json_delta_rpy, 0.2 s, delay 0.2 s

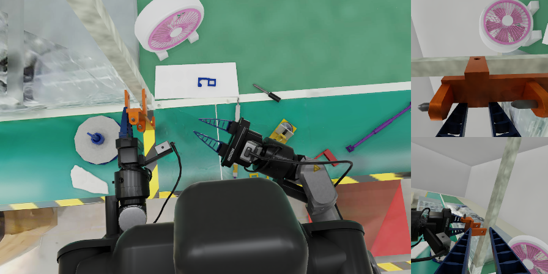R 293 1 330, 44 89 15, 84 -46 28, 28. L 364 195 244, 100 -1 0, 0 0 -100, 28. Camera 129 3 1147, 17 -1 -99, -8 -100 0

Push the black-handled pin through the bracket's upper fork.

{"left": {"position": {"x": 7.2, "y": 0.3, "z": -0.9}, "grip": 0.00}}
